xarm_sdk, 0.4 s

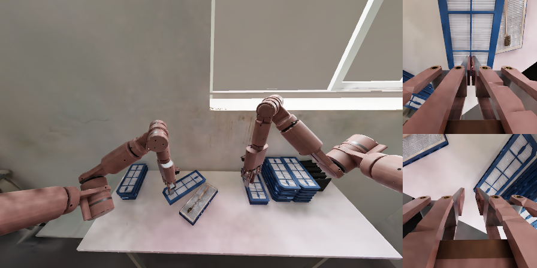R 446 -194 153, -1 0 -100, 56 -83 0, 20. L 444 150 95, 0 0 -100, -78 -63 0, 2. Base. Camera 54 0 645, 85 2 -53, 1 -100 -2
right.set_servo_cartesian([445.8, -194.1, 152.9, -179.8, 0.7, 34.0])
right.set_gripper_position(214)
left.set_servo_cartesian([443.8, 150.2, 95.1, -179.9, 0.3, -51.0])
left.set_gripper_position(21)
base.move(0.0, 0.0, 0.0)

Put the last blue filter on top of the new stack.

right.set_servo_cartesian([430.6, -126.8, 155.2, -179.6, 0.5, 66.9])
right.set_gripper_position(225)
left.set_servo_cartesian([430.1, 86.4, 99.8, -179.9, 0.1, -81.4])
left.set_gripper_position(0)
base.move(-0.2, 0.1, 0.0)
